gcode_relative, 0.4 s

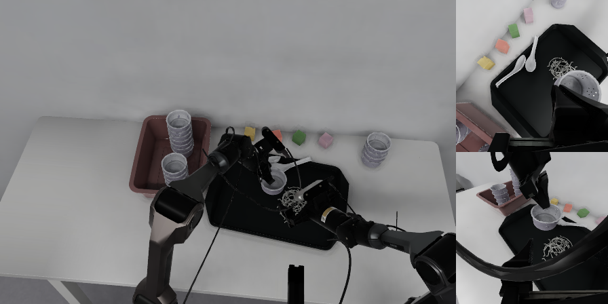R 314 -47 142, 66 54 -52, 63 -78 -1, 99. L 399 40 149, 27 -40 -88, -83 -56 0, 5. Camera -322 98 1237, 58 4 -81, 7 -100 0

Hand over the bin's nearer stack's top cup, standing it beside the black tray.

T1 G91 G1 X0.6 Y1.8 Z-1.9
T2 G91 G1 X0.4 Y-1.3 Z-0.8 A0.0 B0.0 C-0.1 S0.0
